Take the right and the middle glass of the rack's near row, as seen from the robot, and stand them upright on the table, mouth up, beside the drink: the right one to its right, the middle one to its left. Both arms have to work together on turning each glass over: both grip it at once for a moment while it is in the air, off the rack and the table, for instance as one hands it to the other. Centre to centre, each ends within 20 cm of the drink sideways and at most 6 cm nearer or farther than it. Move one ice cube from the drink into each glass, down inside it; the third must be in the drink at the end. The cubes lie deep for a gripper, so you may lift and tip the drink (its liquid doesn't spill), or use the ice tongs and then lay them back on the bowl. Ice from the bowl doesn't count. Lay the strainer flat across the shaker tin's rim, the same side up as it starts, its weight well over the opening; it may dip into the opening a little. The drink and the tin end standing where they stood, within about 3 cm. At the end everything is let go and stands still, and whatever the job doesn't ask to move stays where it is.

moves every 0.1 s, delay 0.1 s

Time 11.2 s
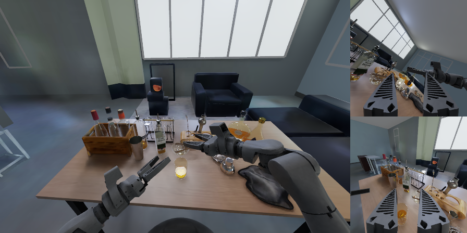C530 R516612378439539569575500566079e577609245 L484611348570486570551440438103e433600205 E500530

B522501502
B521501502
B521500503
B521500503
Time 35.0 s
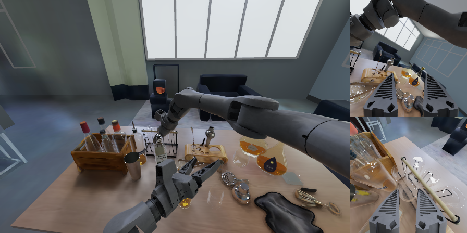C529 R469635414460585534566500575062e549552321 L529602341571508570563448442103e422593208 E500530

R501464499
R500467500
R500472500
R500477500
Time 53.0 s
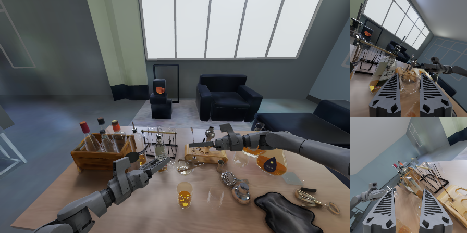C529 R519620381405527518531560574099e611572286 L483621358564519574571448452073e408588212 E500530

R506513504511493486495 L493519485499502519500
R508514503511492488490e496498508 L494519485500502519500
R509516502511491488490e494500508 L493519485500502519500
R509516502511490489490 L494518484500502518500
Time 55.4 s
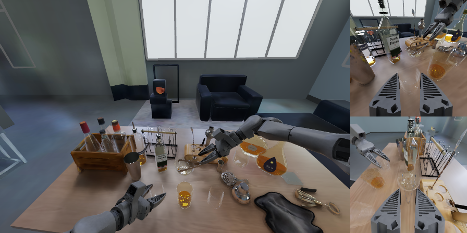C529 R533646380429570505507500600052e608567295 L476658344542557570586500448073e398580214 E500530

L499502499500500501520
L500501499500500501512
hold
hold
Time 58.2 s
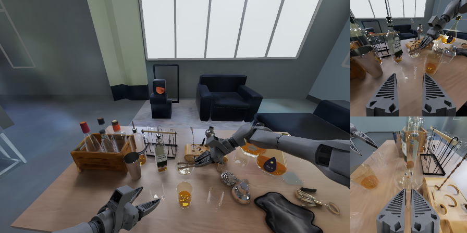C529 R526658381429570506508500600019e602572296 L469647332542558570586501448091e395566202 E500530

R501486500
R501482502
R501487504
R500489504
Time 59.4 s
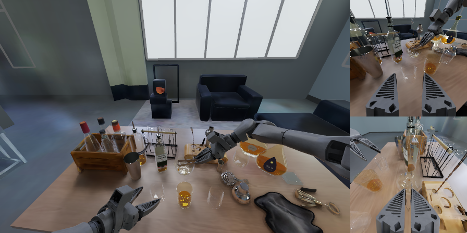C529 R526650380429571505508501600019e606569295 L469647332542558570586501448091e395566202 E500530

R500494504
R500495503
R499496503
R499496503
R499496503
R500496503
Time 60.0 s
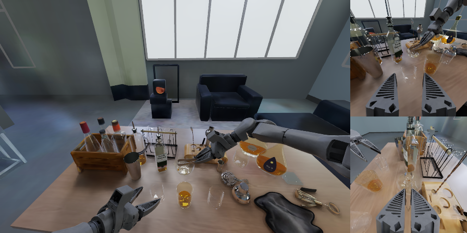C529 R526649380429570505508501600019e606568295 L469647332542558570586501448091e395566202 E500530

R500498502
hold
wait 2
R493492495501498494500 L490494491502504498500
R486485489502496488500 L480488481505507496500
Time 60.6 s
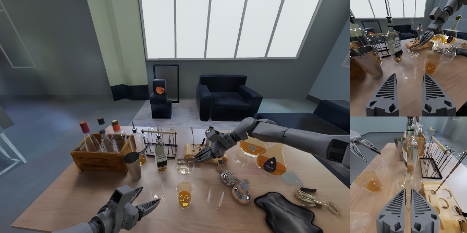C529 R526648380430571505508500600019e606568296 L468646332543557570585501447091e395565201 E500530

R487485489502496489500 L483494478503506496500
R488485489502496489500 L483494476503506496500
R487485487502496486500 L478489477505507496500
R487485489502496489500 L481493480503506496500
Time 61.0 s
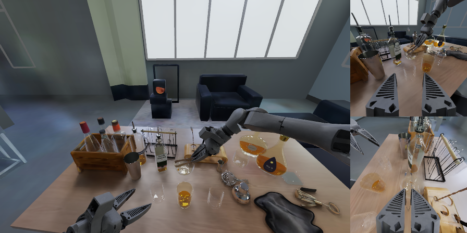C529 R520642376443582504503497600019e608562298 L461640325553549569579501439091e394555195 E500530

R486484490502496489500 L481493479503506496500
R485484487501495487500 L478489478505507496500
R485484489501495490500 L481491482504505497500
R485484490502495489500 L480491482504505496500
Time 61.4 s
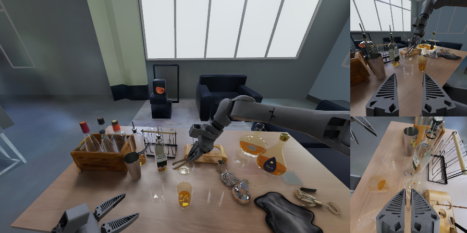C529 R515636371456590503496495600019e605556305 L453636316562541566573500432091e394550191 E500530

R484484486502495487500 L477488478505507495500
R484483489502496490500 L479491483504506497500
R486483490503494489500 L490496494502502499500
R487484487503491487500 L498499500
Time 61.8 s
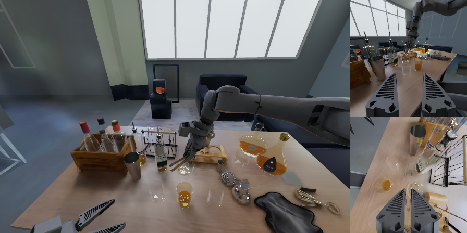C529 R510630366471596503490494599019e597550313 L446632309569535563567500426091e394549191 E500530

R489483489504487489500
R495485492504485491500e490465514
R500489492504484493500e496464509
R501486497505483494500
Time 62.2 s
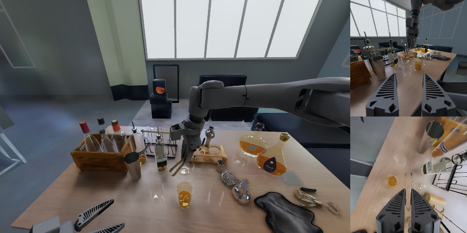C529 R508626361485599503472493596019e591540319 L445632309569534563567500426091e394549191 E500530

R502488495504482494500
R503491493504482493500
R504492492504482493500e497469503
R503492491504482494500e497466502
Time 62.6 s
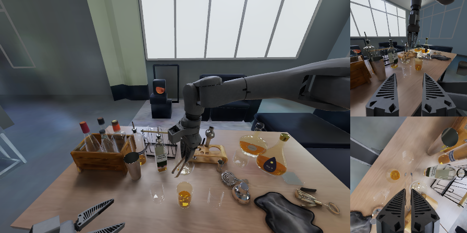C529 R509623358493600505449492585019e590530321 L445632309569534563567500426091e394549191 E500530

R502487495505482494500
R503490493504483493500
R504492492504483493500
R504493491503482493500e494468499
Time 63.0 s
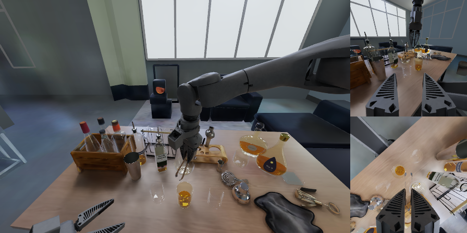C529 R511619355500599510429493570019e589520321 L445632309569534563567500426091e394549191 E500530

R504494492503484494500e493465498
R501490497504486495500
R502493496503489496500
R503498497501494497500
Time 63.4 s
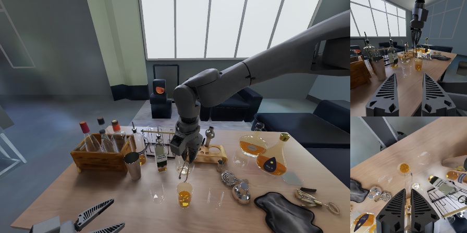C529 R512617352505599515416496554019e587509321 L445632309569534563567500426091e394550191 E500530

R503499496501495497500e494480497
R503499496501493497500e492476496
R502494498502491497500
R503496497502492497500
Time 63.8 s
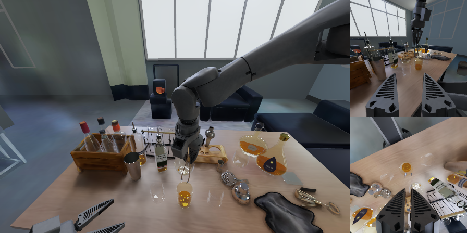C529 R513616351507598517411498546019e585503320 L445632309569534563567500426091e394550191 E500530

R503498497501493497500
R502500497500496498500e495488498
R502501499e496490498
R501499501
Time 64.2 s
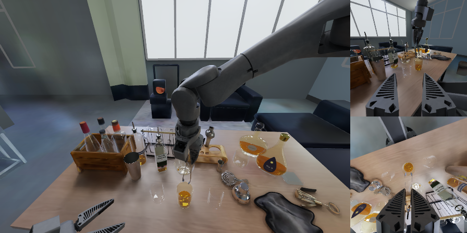C529 R513615350508598519408500540019e584500319 L445632309569534563567500426091e394550191 E500530

hold
R502501499
R502501499
hold
hold
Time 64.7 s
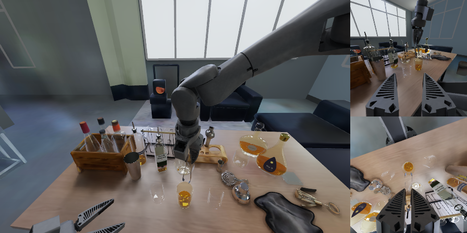C529 R513615350508598519408500540019e583499319 L445632309569534563567500426091e394550191 E500530

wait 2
R495506494497493501500
R490512488494486502500
R489519486493486502500
R491522487494489502500
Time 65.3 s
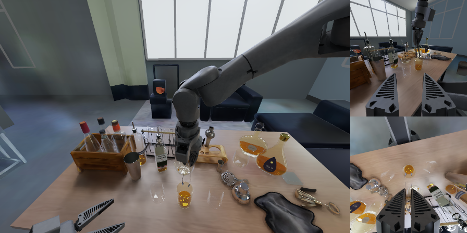C529 R511618347505599515404501528019e584501319 L445632309569534563567500426091e394550191 E500530

R494528491496493502500e495511505
R496533494497497501500e493514506
R497534496
R498535496
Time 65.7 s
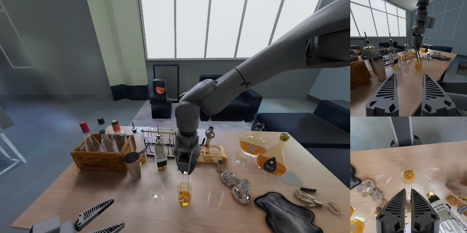C529 R509629344502599510402500519019e583506321 L445632309569534563567500426091e394550191 E500530

R499531497
R499526498
R499520499
R499516499
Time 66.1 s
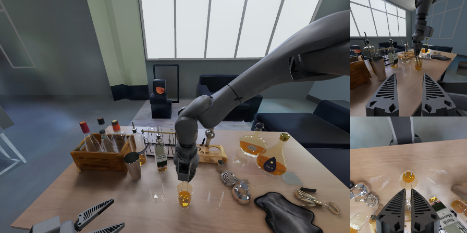C529 R509640343502600510402500519019e580512323 L445632309569534563567500426091e394550191 E500530

R499513500
R499511500
R499507500
R499503500
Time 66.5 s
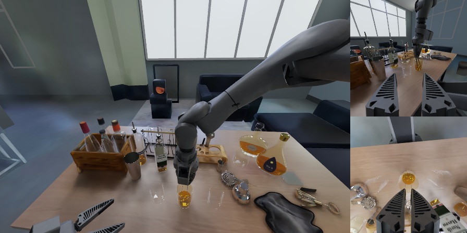C529 R509644343502600510402500519019e579515324 L445632309569534563567500426091e394550191 E500530

R499501501501500500491
R500501501501500500491
R500501499500500500495
hold
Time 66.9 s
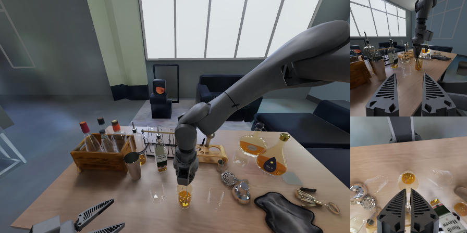C529 R509645343502599510402500519015e579515324 L445632309569534563567500426091e394550191 E500530

hold
hold
R500490500500500500506
R500479501
R499468504
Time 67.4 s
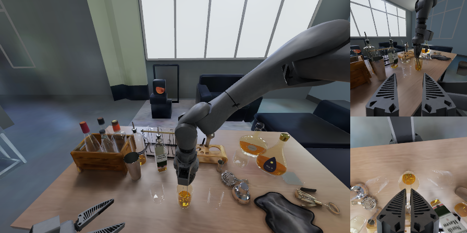C529 R509643343503600510402501519015e580514324 L445632309569534563567500426091e394550191 E500530

R500465506
R500460508e510484493
R500457510e510482492
R501456510
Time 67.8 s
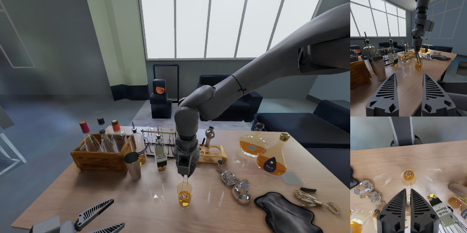C529 R509630344503600509402501519015e583508322 L445632309569534563567500426091e394550191 E500530

R501454512
R500470509
R499488505
R499496501
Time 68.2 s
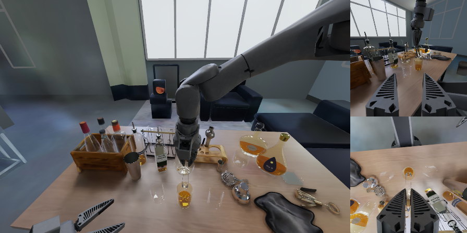C529 R510617347502599510402500519015e585502319 L445632309569534563567500426091e394550191 E500530

R499496501
R499496501
R499496501
R499498501
hold
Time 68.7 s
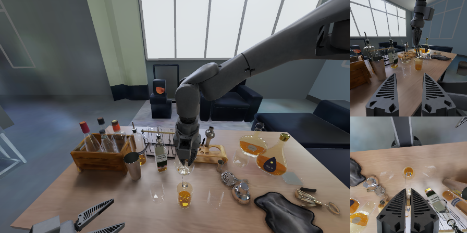C529 R510616347502599510402500519015e585501319 L445632309569534563567500426091e394550191 E500530

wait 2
R485498500502500500500
R470496500504501499500
R465497500505501498500
R479501499503501499500
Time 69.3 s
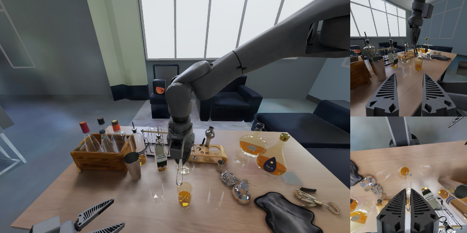C529 R502614348503599514402500520015e579500321 L445632309569534563567500426091e394550191 E500530

R479503499504501499500e472492502
R470503500505501499500e462492502
R465501502507500498500
R477500501504500499500
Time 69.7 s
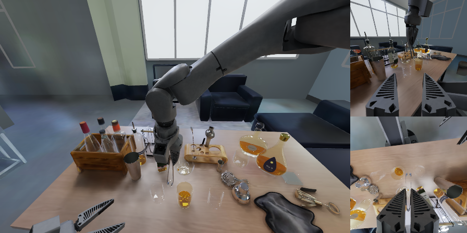C529 R491615348504598520402500521015e566498322 L445632309569534563567500426091e394550191 E500530

R479506499504501499500
R471509499505502498500
R471510497505501498500e461504497
R479517495505500498500e467506497
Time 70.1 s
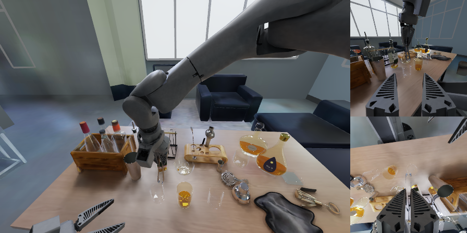C529 R480616348506596526403500523015e553500322 L445632309569534563567500426091e394550191 E500530

R485522497506500498500
R492530496505500499500
R497535496504500499500
R500536494
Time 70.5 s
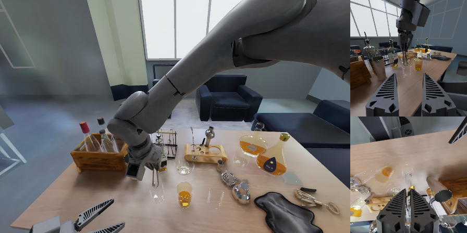C529 R475625346508594533403500523015e542505322 L445632309569534563567500426091e394550191 E500530

R499535495
R499529497501500500500e497529504
R499523498e500528504
R501515496500500500514
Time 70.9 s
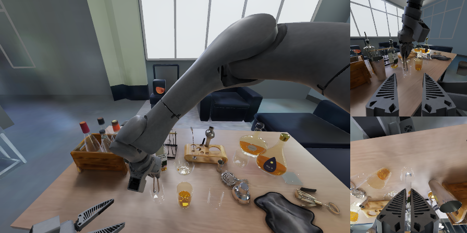C529 R474636345508593535403500523015e539513322 L445632309569534563567500426091e394550191 E500530

R502507498
R502503500500500500496
R501502500500500500490
R501502500500500500495
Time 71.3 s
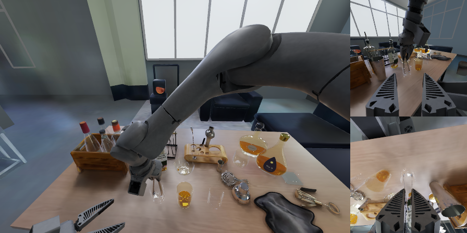C529 R474638345508593535403500523019e539516323 L445632309569534563567500426091e394550191 E500530

R501502500
hold
hold
hold
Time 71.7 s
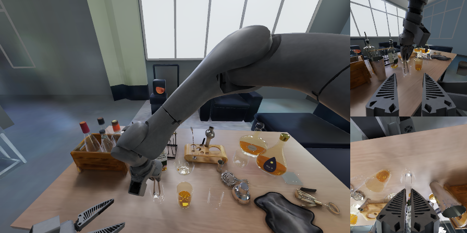C529 R474639345508593535403500523017e539516323 L445632309569534563567500426091e394550191 E500530

hold
R500479502
R500459503499500500500
R501450505498501501500
R504451506498502501500
R509463505496506501500
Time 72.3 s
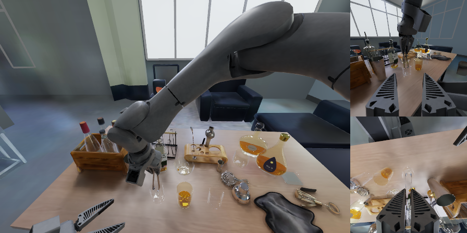C529 R475625345508594533403500524017e543508323 L445632309569534563567500426091e394550191 E500530

R513474504495510502500
R508486503497507502500
R502493502e502491498
R500496499e498492497
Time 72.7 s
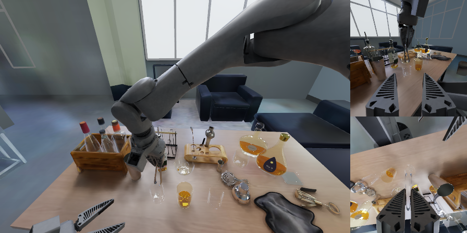C529 R478617346509596527405500532017e549504323 L445632309569534563567500426091e394550191 E500530

R500497501
hold
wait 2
R509498500497507501500
R518498501495514503500
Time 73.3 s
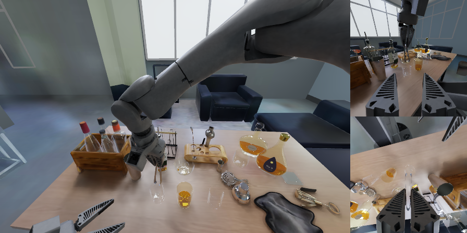C529 R479616346509596526406500534017e549502323 L445632309569534563567500426091e394550191 E500530

R522498503494518504500
R522498501493518504500
R522498500493518504500e521496500
R522498499494519504500e522495499
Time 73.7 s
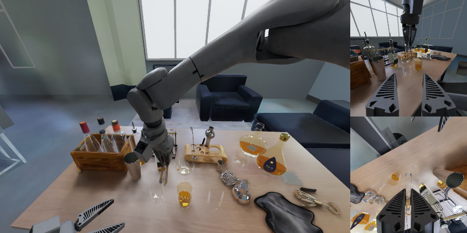C529 R488616346510598514417500555017e557503324 L445632309569534563567500426091e394550191 E500530

R524496502497518504500
R525498499497518505500
R525498497497519505500
R525499496496519505500
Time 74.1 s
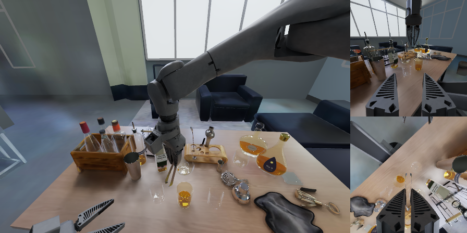C529 R497615345506600506434500575017e568503324 L445632309569534563567500426091e394550191 E500530

R524499494497519505500
R524500493497519505500
R524500492498519504500
R523500491499519503500
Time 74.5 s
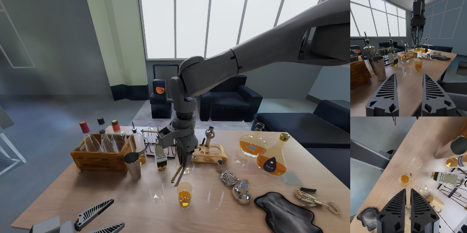C529 R507615343500600501456500590017e580506322 L445632309569534563567500426091e394550191 E500530

R523500489499519503500
R524501489499519503500
R522502489499519501500
R519502489499519500500e513508495
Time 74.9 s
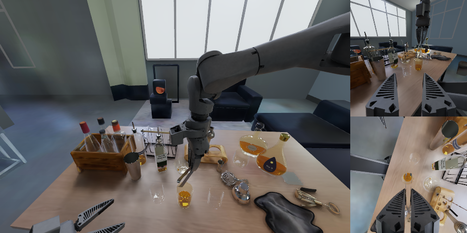C529 R515614339496600500482499598017e590511320 L445632309569534563567500426091e394550191 E500530

R514503489499519499500e504506499
R509499495501519498500
R506500494500519498500
R505500495500518497500
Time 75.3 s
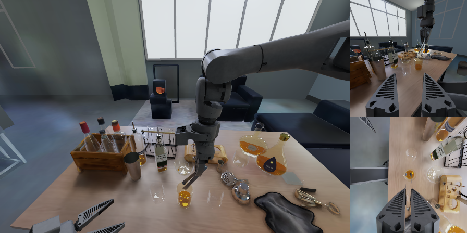C529 R520615334497600499510501600017e591512319 L445632309569534563567500426091e394550191 E500530

R503499498501518497500e490460495
R498496501502518497500e486453493
R492492506503518497500
R492495505501517496500
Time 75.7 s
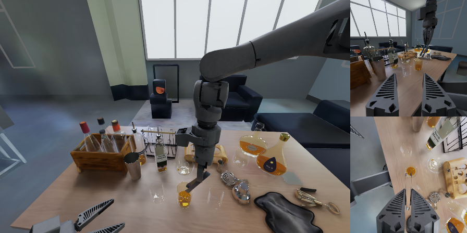C529 R521615329501600497536503593017e587501318 L445632309569534563567500426091e394550191 E500530

R493497504500515496500
R493498503500513496500e476480499
R494498502500511496500e479482498
R495498503500510497500
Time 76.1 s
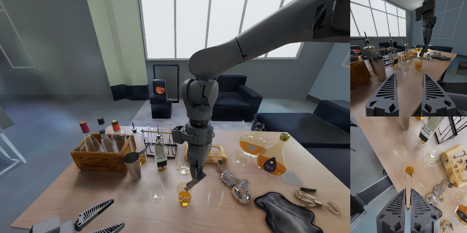C529 R518615329506600494556502583017e579493318 L445632309569534563567500426091e394550191 E500530

R496499502499509497500
R496500501499510497500
R497500501500508498500
R499499503501503499500e490490497
